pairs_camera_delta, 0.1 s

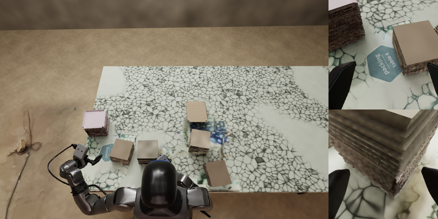R -49 280 1078, -62 -32 72, 75 -49 44, 82. L -352 215 994, 40 -29 87, 88 37 -29, 82. Camera 1107, 0 -53 -85

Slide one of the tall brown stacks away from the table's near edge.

R: position x=-1 y=-6 z=+3 rotation rx=-0.4 ry=-0.9 rz=+0.1
